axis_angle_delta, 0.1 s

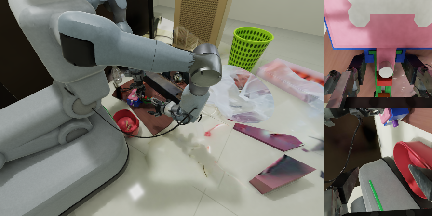R 247 -84 189, -32 89 -33, -4 -36 -93, 79. L 336 104 54, 4 -7 -100, 84 55 -1, 48. Camera -97 -660 893, 43 53 -74, 77 -63 0

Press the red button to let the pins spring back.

right position: 0.1 0.0 0.0; rotation: -0.53 -0.76 0.38 0.1; gripper: 8.0
left position: 0.2 0.0 -0.2; rotation: 0.16 -0.69 0.71 0.2; gripper: 0.5
